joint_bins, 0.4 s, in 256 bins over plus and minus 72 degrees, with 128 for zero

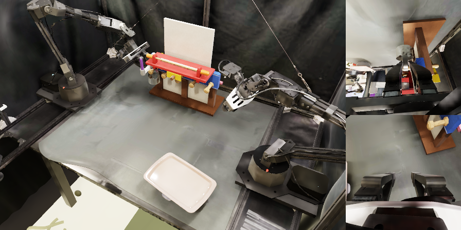R joints -18 -55 51 0 58 -1, 64 -266 214, 18 55 -82, 96 -28 2, 29. L joints 52 -13 39 -42 45 -102, 207 169 154, 0 -61 -79, 100 -1 1, 13. Camera -682 -461 855, 64 36 -68, 49 -87 0

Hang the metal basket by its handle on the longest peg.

128 128 128 128 128 128 124 128 128 128 128 128 128 0
